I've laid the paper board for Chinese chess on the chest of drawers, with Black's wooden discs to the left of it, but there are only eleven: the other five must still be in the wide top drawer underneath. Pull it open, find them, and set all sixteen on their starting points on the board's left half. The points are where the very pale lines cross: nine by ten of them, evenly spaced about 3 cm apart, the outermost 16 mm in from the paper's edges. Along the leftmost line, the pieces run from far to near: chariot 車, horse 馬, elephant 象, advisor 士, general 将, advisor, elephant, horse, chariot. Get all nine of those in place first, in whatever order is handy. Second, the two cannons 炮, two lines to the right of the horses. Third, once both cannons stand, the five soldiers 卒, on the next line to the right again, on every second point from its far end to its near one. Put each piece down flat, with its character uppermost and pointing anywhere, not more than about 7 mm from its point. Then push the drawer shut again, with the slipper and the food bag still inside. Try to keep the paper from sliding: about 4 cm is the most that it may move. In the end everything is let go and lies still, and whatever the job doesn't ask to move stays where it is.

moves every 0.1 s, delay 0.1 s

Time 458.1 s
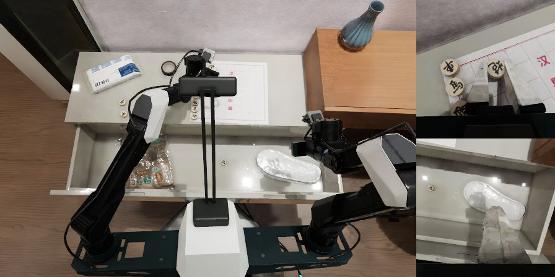C572 R577716320495588548599500511000 L503731407536554576591500458024

L500508500
L499505501500500500514
L499502501500500500510
L500499501500500500506
hold
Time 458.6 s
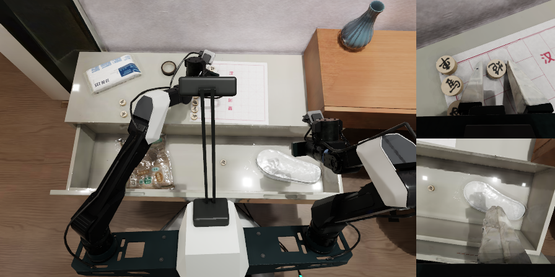C572 R577716320495588548599500511000 L503734407536554576590500457034

hold
hold
L500489499
L500476500
L501461497500501500507
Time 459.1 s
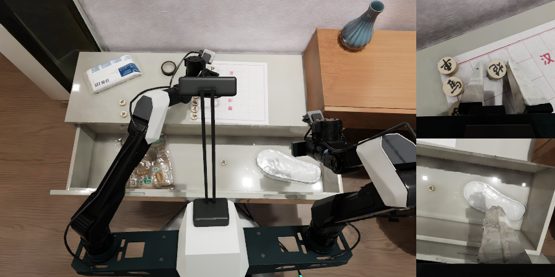C572 R577716320495588548599500511000 L502732407535555576590500457034

L503453495500503500507
L507452481499505500505
L507455471499506501500
L508466463498506501500
L508474463498506501500
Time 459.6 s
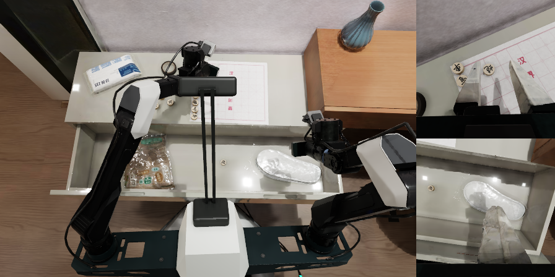C572 R577716320495588548599500511000 L503714400538557572588500453040

L507484468498505501500
L507491467498505501500
L507493463498506501500
L508494460498507502500
L507495461498507501500
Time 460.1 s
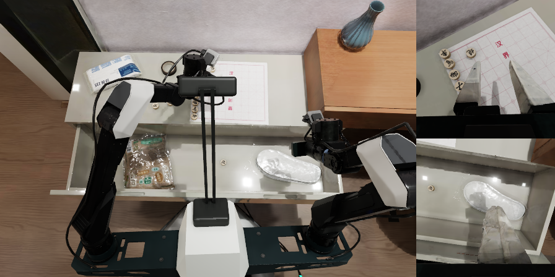C572 R577716320495588548599500511000 L505709383543561567584500446040

L507499460498507501500
L507503459498507502500
L508507460498507502500
L508509461498507502500
L507511461497508503500
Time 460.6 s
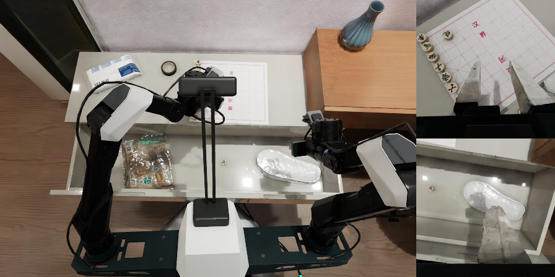C572 R577716320495588548599500511000 L508711364548565559577500437040

L505506475498505502500
L504508477499505501500
L505512473499506501500
L506519464498508503500
L505512475498505502500
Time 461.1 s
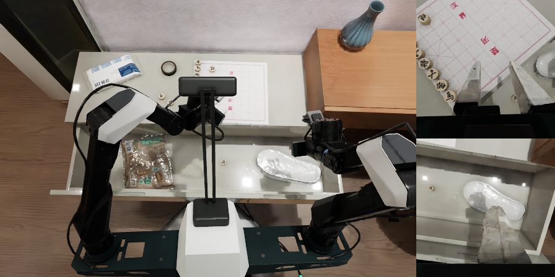C572 R577716320495588548599500511000 L510716353551568553572500431040

L505515477498505502500
L505519475499506501500
L506525469498508502500
L504520476498506503500
L504519479498506502500
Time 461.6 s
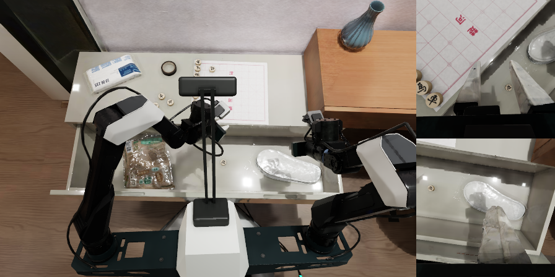C572 R577716320495588548599500511000 L511725341553571546566500425040

L505522479499506501500
L505529474498507503500
L503523480498505503500
L503522483498505502500
L504525485499506501500
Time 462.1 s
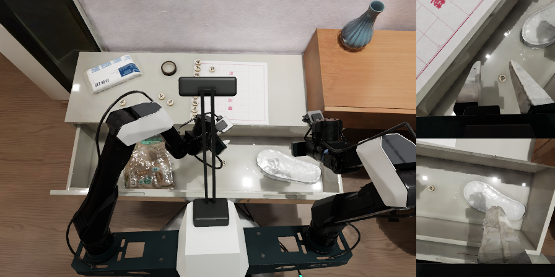C572 R577716320495588548599500511000 L513736332555574540559500419040

L503534480499507503500
L500527484498504503500
L499526488498504503500
L501528492499504502500
L501537489499505502500
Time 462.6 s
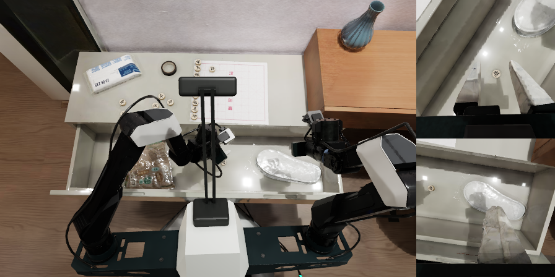C572 R577716320495588548599500511000 L514748325555576534552500415040

L500527491499504502500
L499525494499503502500
L502527497500503501500
L501537496500504502500
L499528494499503502500
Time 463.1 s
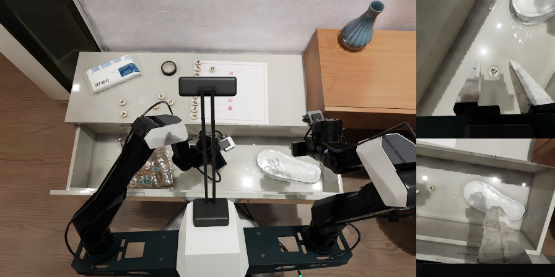C572 R577716320495588548599500511000 L515762322556578529547500411040

L499524497500502502500
L501521501501502501500
L501523501
L499523498499502501500
L500518499
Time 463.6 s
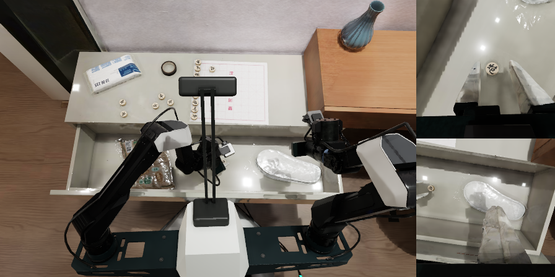C572 R577716320495588548599500511000 L514774320555580526543500410040

L500513502
L500509502
L500508501
L499508501
L499508502
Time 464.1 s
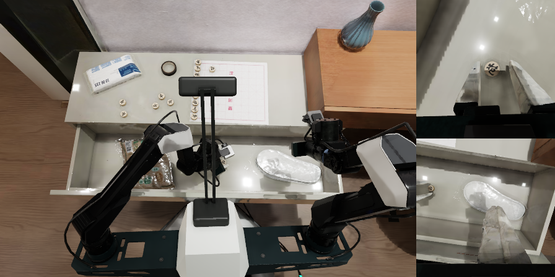C572 R577716320495588548599500511000 L514779320555580525542499409040

L499508502
L500506502
L500503502
hold
hold
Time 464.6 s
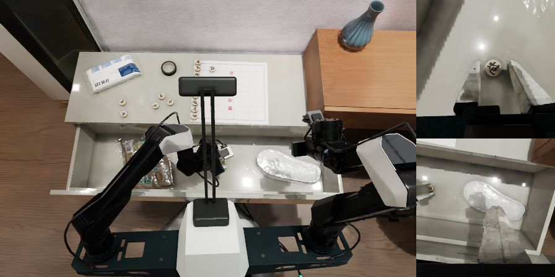C572 R577716320495588548599500511000 L514782320554580525542499409040

hold
hold
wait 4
L500506499
L499512499
L498514498
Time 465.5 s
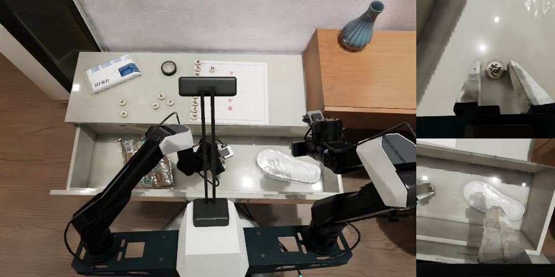C572 R577716320495588548599500511000 L514783321555579526542500409040

L498513498
L500506500500501501475
L500502500500501500475
L500501499500500500485
L499501499500500500493
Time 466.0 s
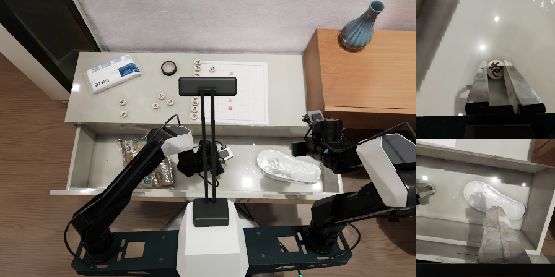C572 R577716320495588548599500511000 L514786320555580525541500409024

L500501499500500501493
L499501499499500501493
L500488499
L500475499
L501463501
L504457501
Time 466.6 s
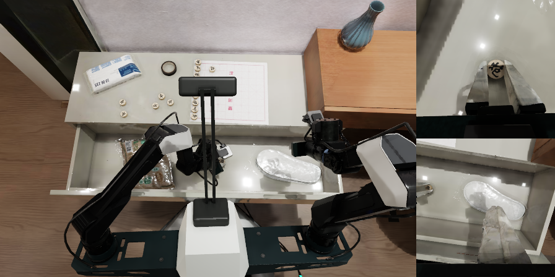C572 R577716320495588548599500511000 L513782321554580525542500409024

L503450501
L501445501
L500440505
L500439508
L498441512
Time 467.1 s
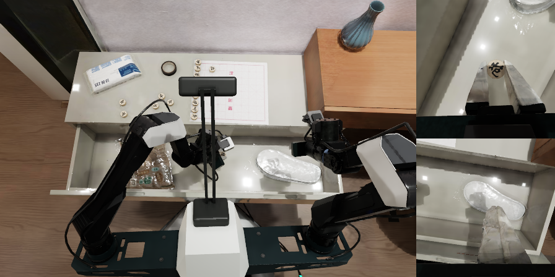C572 R577716320495588548599500511000 L513759323554581525542500409024

L497442514
L494445520
L493447525
L491452535
L488458541
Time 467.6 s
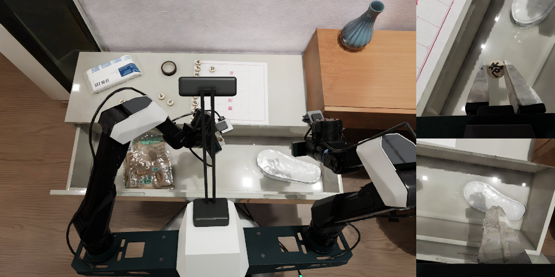C572 R577716320495588548599500511000 L509734331554581523541499409024

L486473543
L486484541
L487491537
L488498533
L490502529
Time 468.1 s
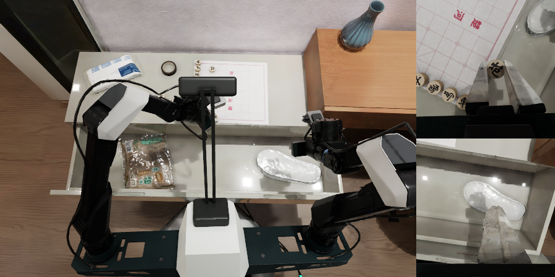C572 R577716320495588548599500511000 L504724349555580525541500409024

L491506522
L492506518
L494504515
L496503511
L497505506
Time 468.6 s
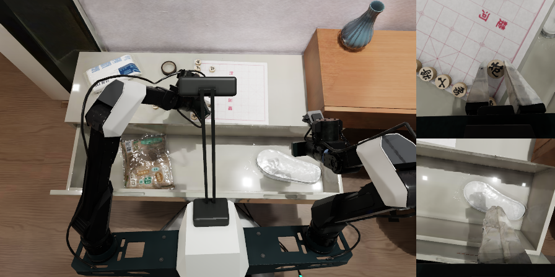C572 R577716320495588548599500511000 L500725359555580525542500409024

L498507502
L498509500
L499509500
L499509501
L499508500
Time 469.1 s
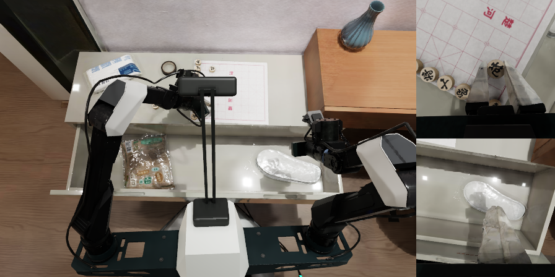C572 R577716320495588548599500511000 L500728360555580525542500409024

L499505499
L499502499
hold
hold
L501506499
L502511499
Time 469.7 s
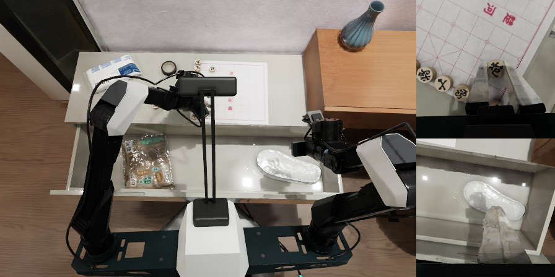C572 R577716320495588548599500511000 L500729360555580526542500409024

L501514499
L500514498
L500507499500500500514
L500503499500500500510
L500501500500500500506
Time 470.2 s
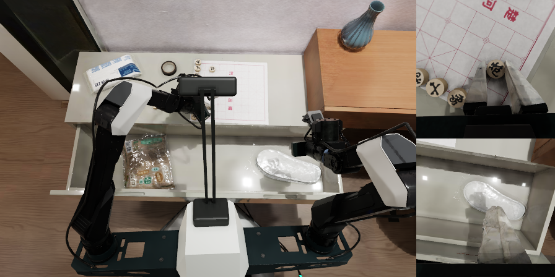C572 R577716320495588548599500511000 L500734360555580525542500409031

hold
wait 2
L500488500
L500475500
L486473502501497499507
L475475506503494497507
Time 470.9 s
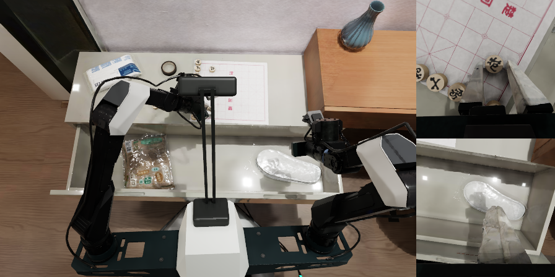C572 R577716320495588548599500511000 L499731360554581525542500409035

L476486503501495498505
L471494503500493499500
L468496503501491498500
L460496504501490497500
L472495504501493498500
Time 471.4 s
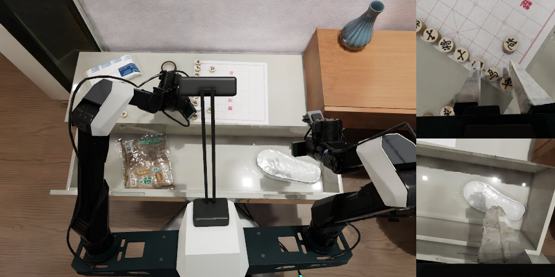C572 R577716320495588548599500511000 L486725362554577533552500414041

L471497504502491499500
L467497504502489497500
L459499503502487497500
L472497504502491499500
L474498503502491499500
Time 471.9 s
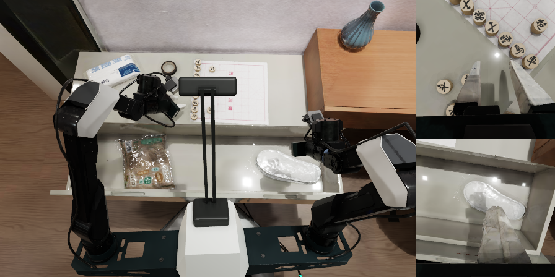C572 R577716320495588548599500511000 L471724364551574544565500424041

L469498504503489497500
L462499503503487497500
L460500504503486498500
L461500504503486498500
L463500503503487498500
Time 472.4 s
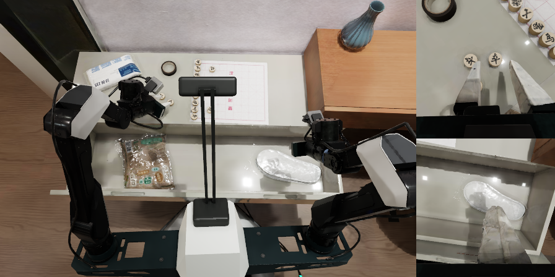C572 R577716320495588548599500511000 L455724366544569557579501438041

L463500503503488498500
L461501504503487498500
L459501504503486498500
L459502504503488499500
L460504503503489499500
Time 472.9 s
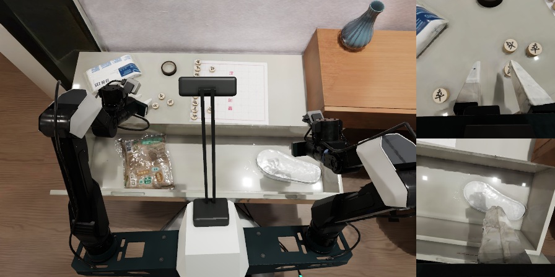C572 R577716320495588548599500511000 L437723369533563570590500457041

L460505503503488499500
L472505501501492499500
L475505501501494500500
L475503502501494499500
L473504502501494500500
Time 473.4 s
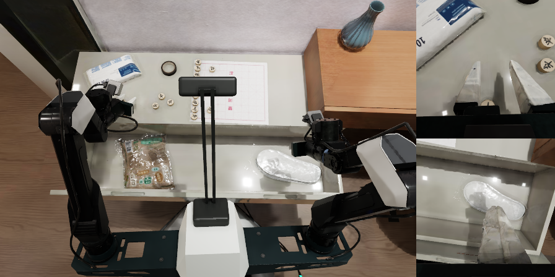C572 R577716320495588548599500511000 L422724371524560577595501470041

L478504501501495500500
L482503501501496499500
L486503501
L493505500
L499507501
